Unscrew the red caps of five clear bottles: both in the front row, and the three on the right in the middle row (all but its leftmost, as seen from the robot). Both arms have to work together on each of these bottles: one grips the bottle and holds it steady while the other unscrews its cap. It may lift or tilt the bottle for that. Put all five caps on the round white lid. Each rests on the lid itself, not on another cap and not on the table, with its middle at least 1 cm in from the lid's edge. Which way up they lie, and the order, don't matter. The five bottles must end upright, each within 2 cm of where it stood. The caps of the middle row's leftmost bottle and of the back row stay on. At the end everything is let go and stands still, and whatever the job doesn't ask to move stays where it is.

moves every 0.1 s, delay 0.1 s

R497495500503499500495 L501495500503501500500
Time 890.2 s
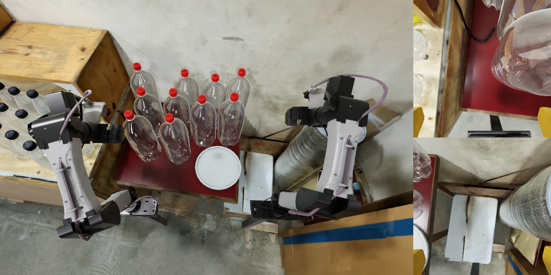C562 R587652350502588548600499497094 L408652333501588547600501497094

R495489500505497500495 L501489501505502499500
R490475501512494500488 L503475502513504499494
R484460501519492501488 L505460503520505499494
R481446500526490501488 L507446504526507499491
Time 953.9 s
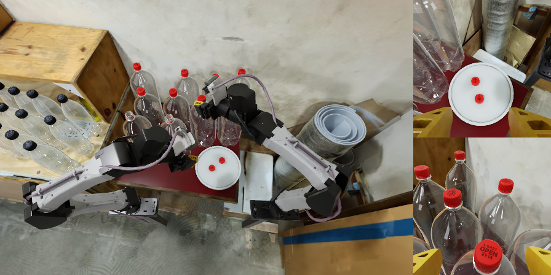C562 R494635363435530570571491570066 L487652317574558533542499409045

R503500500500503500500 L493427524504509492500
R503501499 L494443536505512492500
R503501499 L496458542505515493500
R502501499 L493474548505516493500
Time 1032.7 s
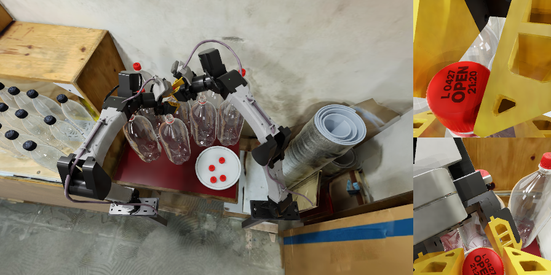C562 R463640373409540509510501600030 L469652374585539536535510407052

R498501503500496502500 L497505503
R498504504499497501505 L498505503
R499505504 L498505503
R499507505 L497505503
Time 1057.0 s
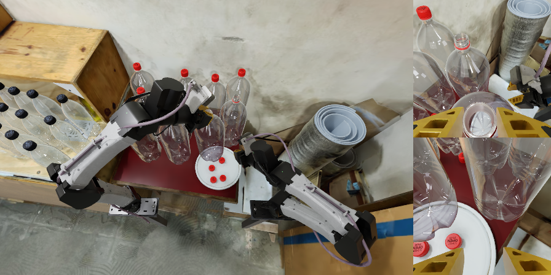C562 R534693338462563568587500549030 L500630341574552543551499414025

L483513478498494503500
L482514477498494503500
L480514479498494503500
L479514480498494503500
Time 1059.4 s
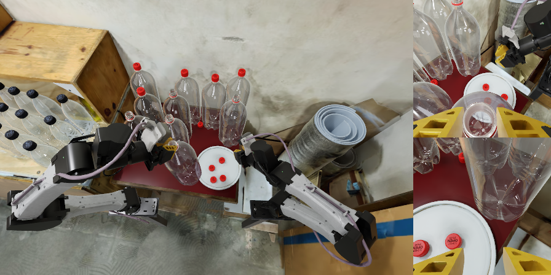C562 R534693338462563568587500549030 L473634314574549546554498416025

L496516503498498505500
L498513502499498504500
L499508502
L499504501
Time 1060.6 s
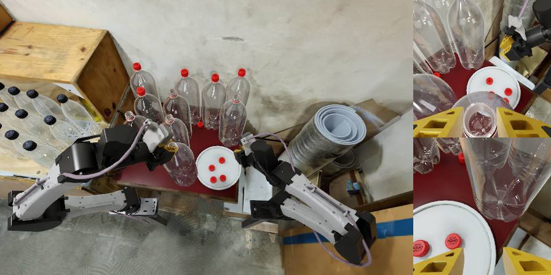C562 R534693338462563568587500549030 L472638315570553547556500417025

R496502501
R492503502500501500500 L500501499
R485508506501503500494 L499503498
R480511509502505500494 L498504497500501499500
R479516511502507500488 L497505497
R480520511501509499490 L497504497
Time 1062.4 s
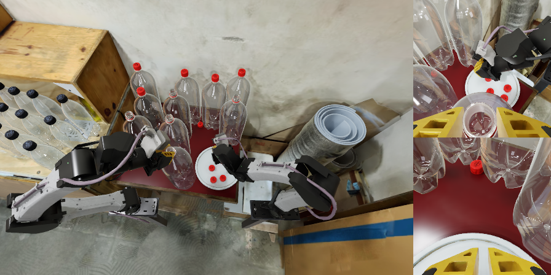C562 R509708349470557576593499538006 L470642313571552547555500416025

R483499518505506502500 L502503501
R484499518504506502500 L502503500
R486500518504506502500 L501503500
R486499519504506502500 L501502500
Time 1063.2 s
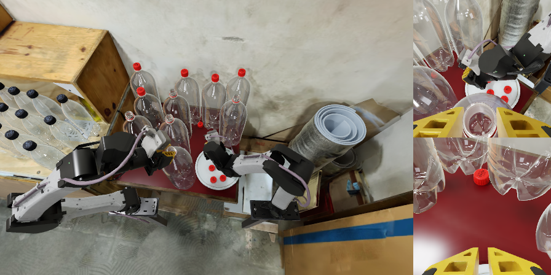C562 R500713357474554580595499532006 L471642314572552547555500416025

R490500522503505502500 L501502500
R492500524503505501500 L500502500
R493500525503505501500
R492500525504505501500
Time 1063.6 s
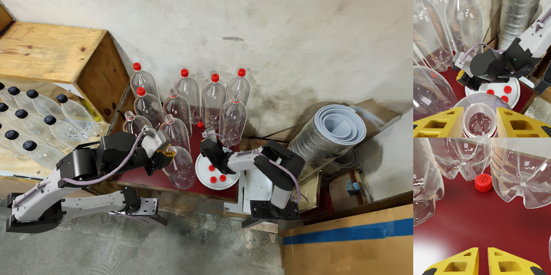C562 R497715361475553581596499530006 L471642314571552547555500417025

R492500524504504501500
R493501524503504500500
R494501523503503500500
R493500523503503500500
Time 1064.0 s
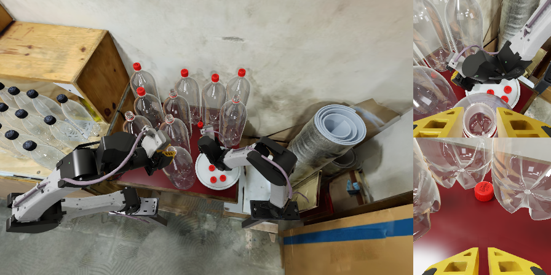C562 R495717367477552582596500527006 L471642314571552547555500417025

R494500519503503500500
R495499516503502500500
R497498512503502500500
R498498510
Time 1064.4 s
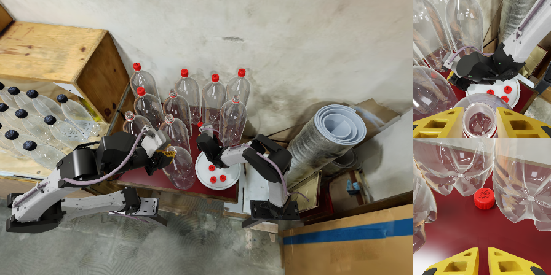C562 R494718370478551583597500526006 L471642314571552547555500417025

R498497509
R498497509
R498496509
R498497509
R499497507
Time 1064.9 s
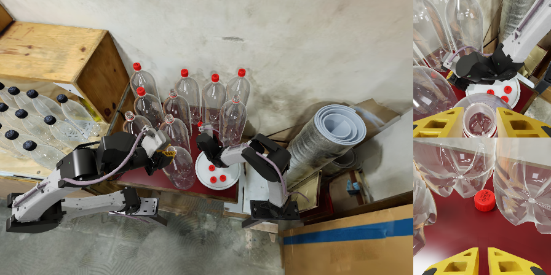C562 R493718371478550584597500526006 L471642314571552547555500417025

R501499504
R501499502
hold
hold
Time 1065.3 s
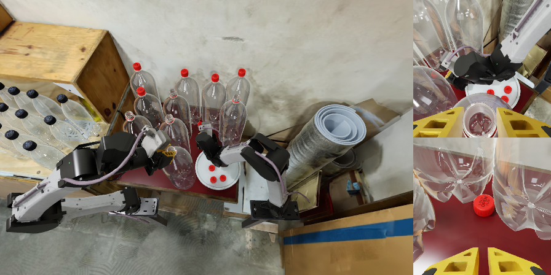C562 R493717372479549585597499525006 L471642314571552547555500417025

hold
hold
hold
R499501502501499499500
R499501504
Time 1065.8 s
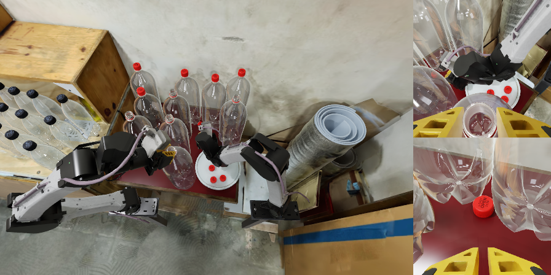C562 R493717373479549585597499524006 L471642314571552547555500417025

R497503508505499498500
R494504512508499498500
R493507514509498496495
R495509515510498494495
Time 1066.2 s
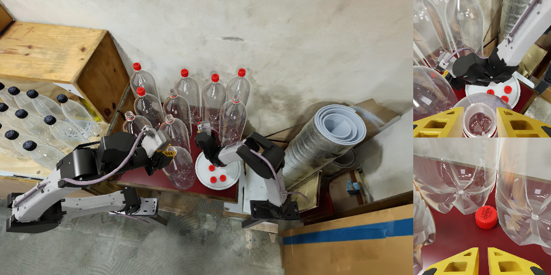C562 R491717376478542588597499525003 L471642314571552547555500417025

R496508515509499495500
R496507514508499495500
R497506512506499496500
R497505511505499498500
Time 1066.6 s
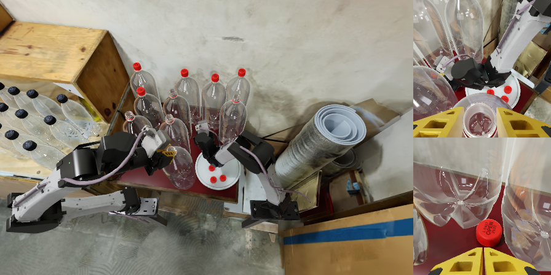C562 R489719382478533592597494525000 L471642314571552547555500417025

R498505510503499498500
R498505508503499499500
R498504506
R498503503
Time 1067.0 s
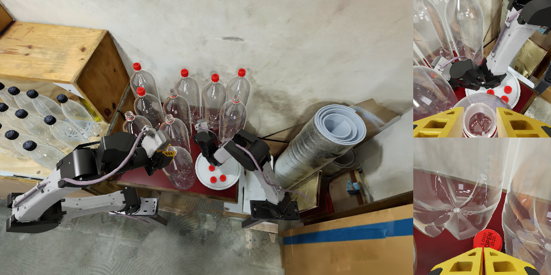C562 R489720386479528593597492524000 L471642314571552547555500417025

R498503501
R498501500
R497501499
R498502499
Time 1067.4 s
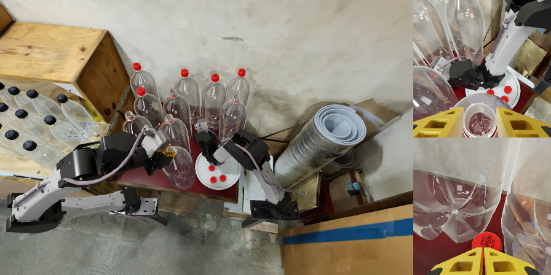C562 R489721386479528594597491524000 L471642314571552547555500417025

R498502499
R498502499
R498501499
R498501499
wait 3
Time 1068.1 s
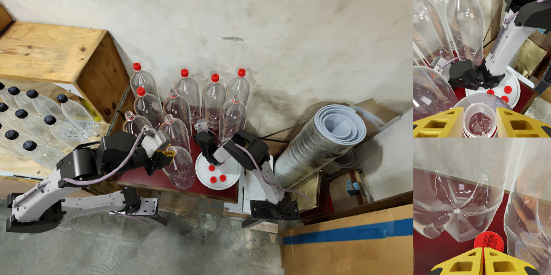C562 R488721386478528593596491525000 L471642314571552547555500417025

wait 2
R500501500
R500501501
R499502503
R498502504
R497501506
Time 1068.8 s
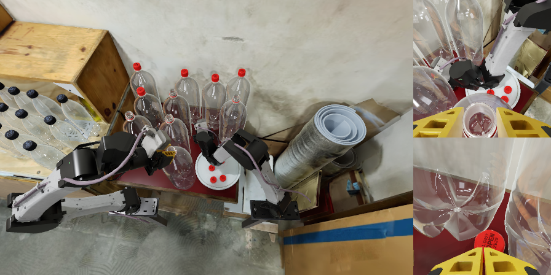C562 R488722386478529593596491526000 L471642314571552547555500417025

R497500506
R498500506
R498501506
R498501506
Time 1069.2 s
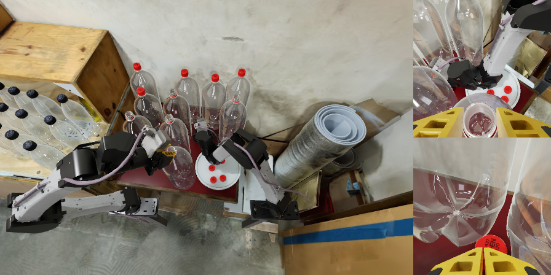C562 R488722388478528593596492525000 L471642314571552547555500417025

R498501506
R498501505
R499502505
R499503504
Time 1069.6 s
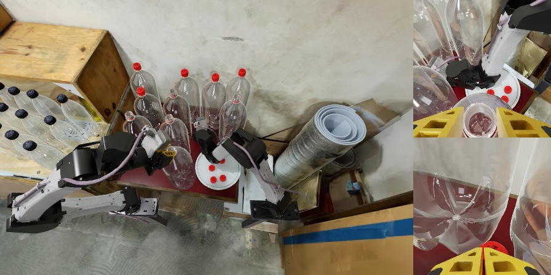C562 R487722390477527593596492526000 L471643314571552547555500417025

R500505503
R500505502
R500506501
R500504501
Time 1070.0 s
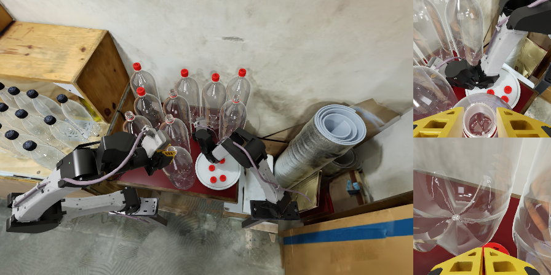C562 R487723391477528593596492526000 L471643314571552547555500417025

R500505500
R501505500
R501505500
R501505500
R501505500
R501504500
R501505499
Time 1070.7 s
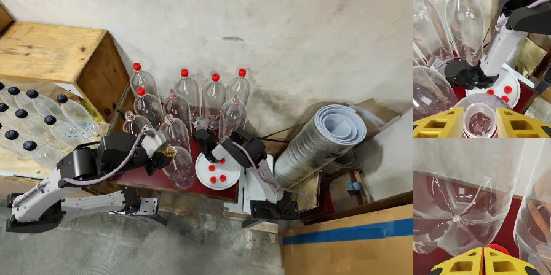C562 R486723391477527593596492526000 L471643314571552547555500417025

R502504499
R502504499
R502504499
R502504499
R501504499
R502504499
R501504499
R502502499
R503500500
R504499500
R505499500
R505500500
R505500500
R505502500
R505504500498501499500
R505505499
R505506499
R504506496497500499500
R504506494497500499500
R503506492496499500500
R503506489496499500500
R504505487495499500500
R504505485495499500500
R505505483494499500500
R506505481494499499500
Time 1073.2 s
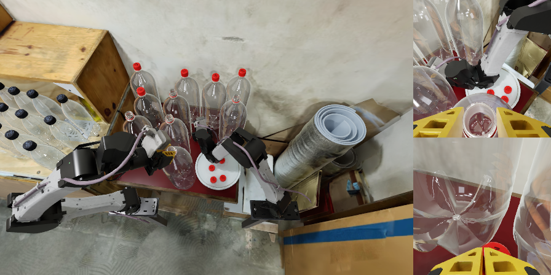C562 R487723390477528593596494526000 L471643314571552547555500417025

R506505480493498499500
R506505480493498499500
R505505479493498500500
R504505478493498500500
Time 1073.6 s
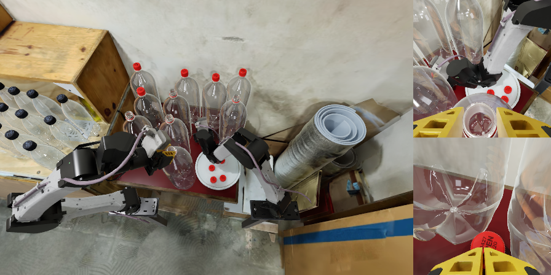C562 R489723388477532592596494526000 L471643314571552547555500417025

R504504478493498500500
R503502479494498501500
R502496481496498503500
R502493481496498502500
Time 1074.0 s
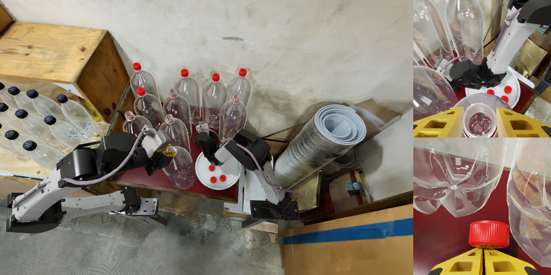C562 R490727383478539589596494527000 L471643314571552547555500417025

R501493480496497502500
R499493479496497502500
R498493481497497502500
R496492482498497502500
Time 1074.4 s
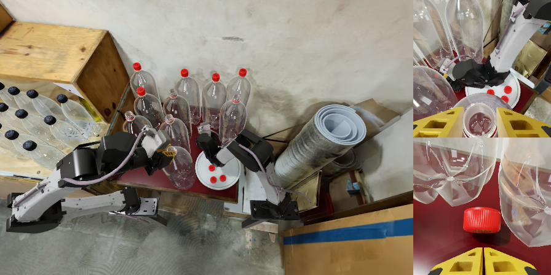C562 R492727380478542588596495526000 L471643314571552547555500417025

R496492485498497502500
R495492487499497502500
R495492488499497502500
R495492488499497502500
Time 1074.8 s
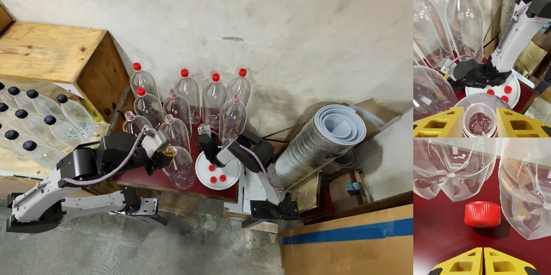C562 R493727379478543588596495527000 L471643314571552547555500417025

R495492488499497502500
R495492492500498502500
R496492497500499503500
R497492500
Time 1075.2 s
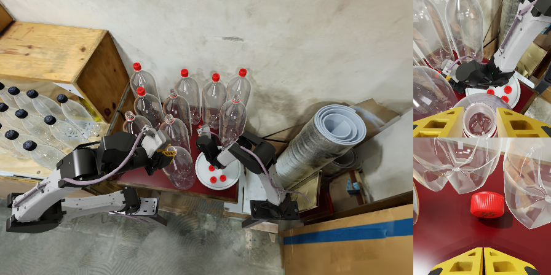C562 R492727376477545586596495528000 L471643314571552547555500417025

R498492501
R498492502
R499493503
R499493503
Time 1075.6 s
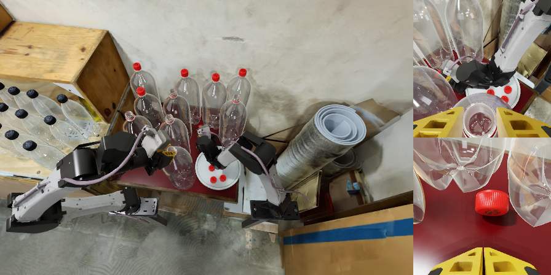C562 R491727375475545586595497530000 L471643314571552547555500417025

R499495503
R500496502
R500497502
R500497502
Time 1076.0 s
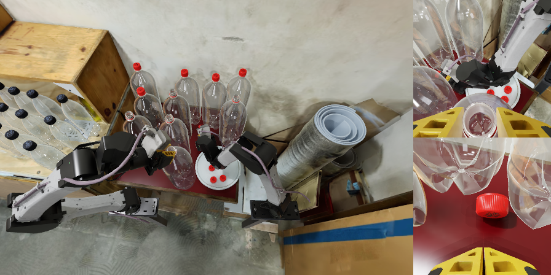C562 R491726375475545586595497530000 L471643314571552547555500417025

R500497502
R500498502
R500498502
R500498502
R500498502
R500498502
R500498502
R500498502
R500498502
R500496502502501500500
R500493502
R501488503503502498500
R501482503503503497500
R501479503503503496500
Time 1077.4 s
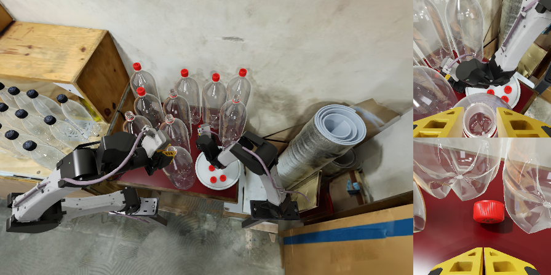C562 R492724376476543587596497528000 L471643314571552547555500417025

R500477503504503497500
R498479503504502497500
R498483504503502496500
R498489509502502496500
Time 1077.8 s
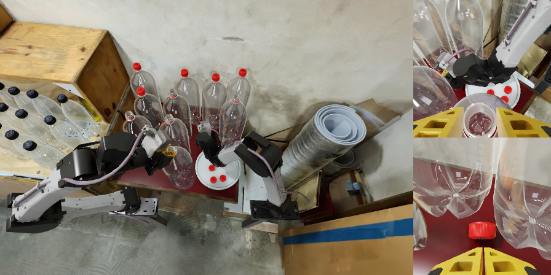C562 R493717378480540589597495524000 L471643314571552547555500417025

R498492514501501497500
R498496517
R497501518500500497500
R498507518499499497500
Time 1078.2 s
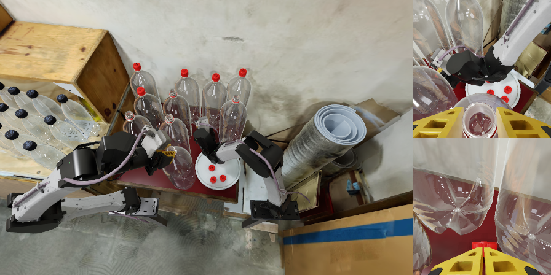C562 R491712381482538591597494522000 L471643314571552547555500417025

R498515516498499496500
R498525511496498494500
R498531508495497494500
R498531505495497494500
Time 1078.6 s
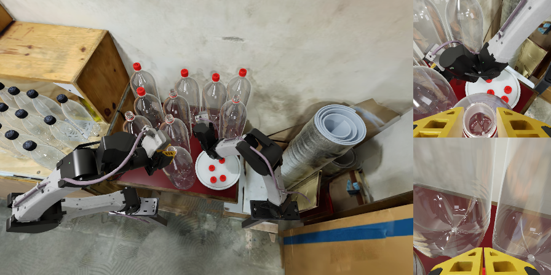C562 R490709386483535592598495520000 L471643314571552547555500417025

R498530504496497495500
R498529503496497496500
R499528502497497496500
R499526502497498497500
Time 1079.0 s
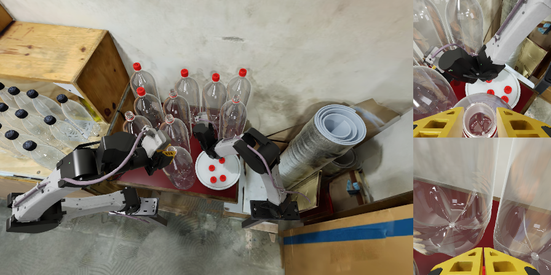C562 R490713387483537592598494520000 L471643314571552547555500417025

R499525501497498496500
R498525497497497496500
R497522494497497496500
R498522492497497496500
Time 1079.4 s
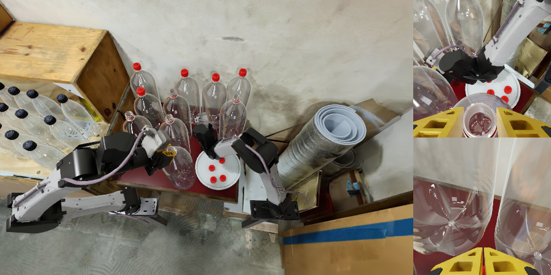C562 R490714388483536592598494520000 L471643314571552547555500417025

R501523490496497496500
R503523489496498495500
R503524486496498495500
R504523484496498495500
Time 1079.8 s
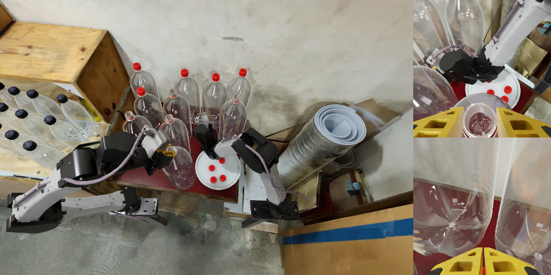C562 R490714387483536592598494521000 L471643314571552547555500417025

R505520482496498496500
R507516482497499496500
R507510481498499497500
R506504481
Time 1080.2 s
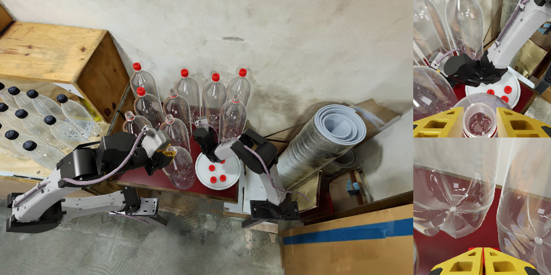C562 R491717383483538591597492522000 L471643314571552547555500417025

R505501481
R505503485
R505505487
R506508490
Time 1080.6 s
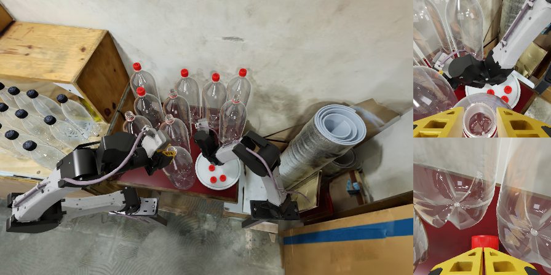C562 R491715380482538591597492523000 L471643314571552547555500417025

R505508492
R504508493
R504508493
R504508493
R504508493
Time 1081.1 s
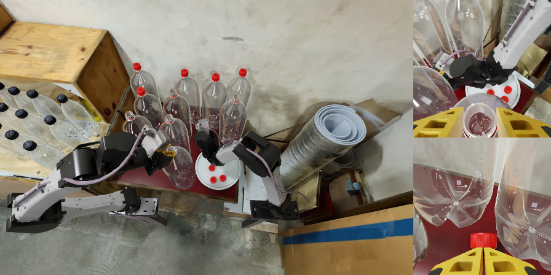C562 R491716379482538591597492522000 L471643314571552547555500417025

R502507495
R501504497
R501502498
R501502499
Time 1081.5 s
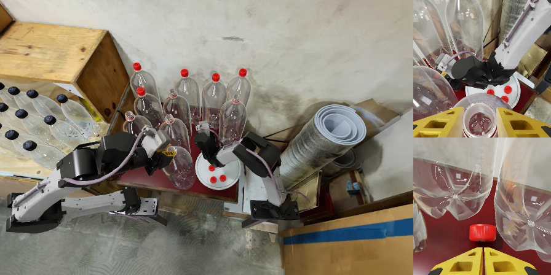C562 R492717378483539590597491523000 L471643314571552547555500417025

hold
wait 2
R500501501500501501508
R500502502500502501508
R499505504500504502519
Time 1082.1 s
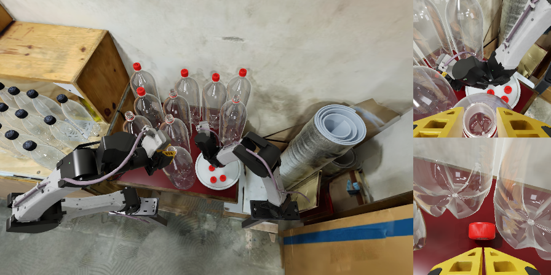C562 R492717377483539590597491522003 L471643314571552547555500417025

R498507506501506503514
R496511507501507504518
R494514509501507504511
R495518509501507503509
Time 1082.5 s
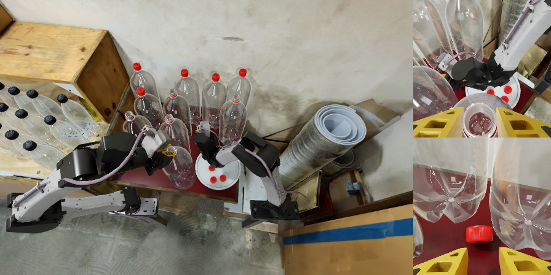C562 R492717378486537592598495517026 L471643314571552547555500417025

R495517509501507502500
R495517508501506502500
R494516508501506502500
R495515507501504501500
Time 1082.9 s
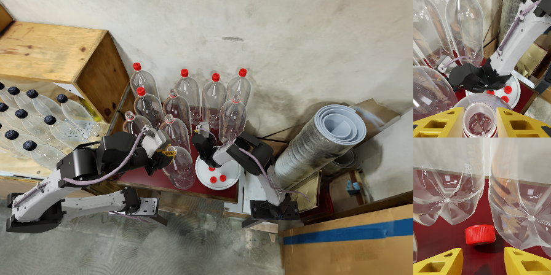C562 R492720380491535593599498511032 L471643314571552547555500417025

R495513506500503501500
R496511504
R496510504
R496511503
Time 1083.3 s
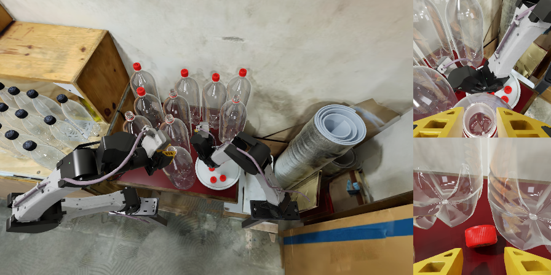C562 R491721381492534594600500508032 L471643314571552547555500417025

R496511503
R496511503
R497510502
R498506501
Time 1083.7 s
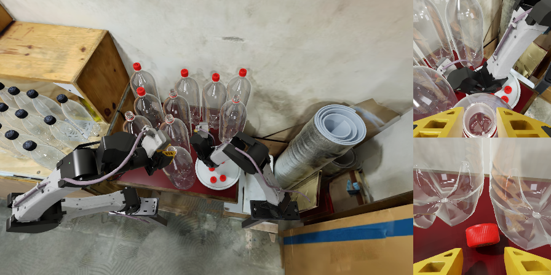C562 R491723381493535594600500508032 L471643314571552547555500417025

R499502501
hold
hold
hold
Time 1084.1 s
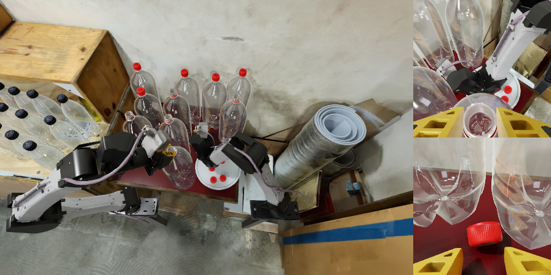C562 R490724382493535594600500508032 L471643314571552547555500417025

hold
R502501502500500499506
R504501504500499499506
R505501505
R504500505500498499500
R502500504
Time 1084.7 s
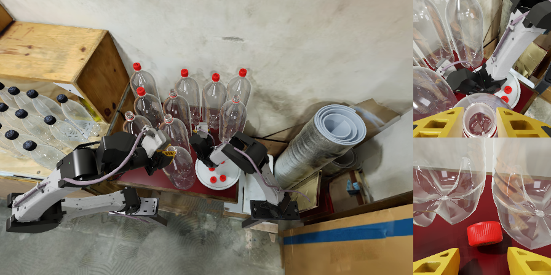C562 R490724382493535594600499508037 L471643314571552547555500417025

R503501505
R503501507
R502501508
R501501510
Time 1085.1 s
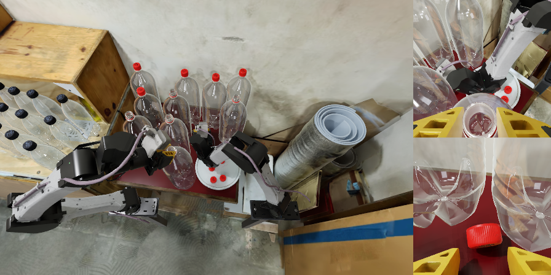C562 R491724382493535594600499508037 L471643314571552547555500417025

R500500511
R500499511
R500499511
R500500509
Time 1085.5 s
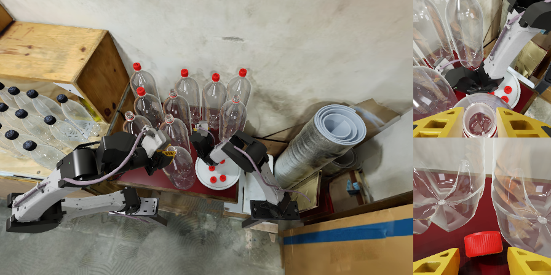C562 R490724384493534594600499508037 L471643314571552547555500417025

R501500508
R502501506499498500494
R502501505499498500494
R502501505499498499488
